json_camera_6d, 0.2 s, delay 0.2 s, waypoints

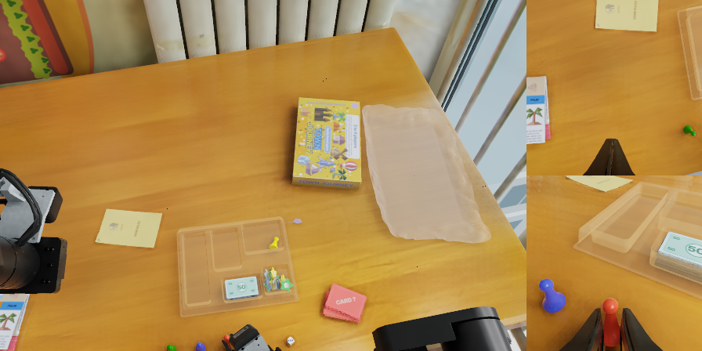R -53 280 794, -58 -43 70, 79 -51 33, 13. L -294 126 656, 1 22 97, 100 2 -1, 0. Camera 835, 0 -56 -83
{"right": {"position": [-0.053, 0.280, 0.794], "rotation": [-0.214, -0.741, -0.636, 0.789, -0.515, 0.335], "gripper": 0.013}, "left": {"position": [-0.294, 0.126, 0.656], "rotation": [0.026, -0.974, 0.224, 1.000, 0.024, -0.011], "gripper": 0.000}}

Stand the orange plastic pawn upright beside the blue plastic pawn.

{"right": {"position": [-0.053, 0.283, 0.794], "rotation": [-0.212, -0.742, -0.636, 0.788, -0.515, 0.338], "gripper": 0.000}, "left": {"position": [-0.294, 0.126, 0.657], "rotation": [0.025, -0.975, 0.222, 1.000, 0.023, -0.014], "gripper": 0.000}}
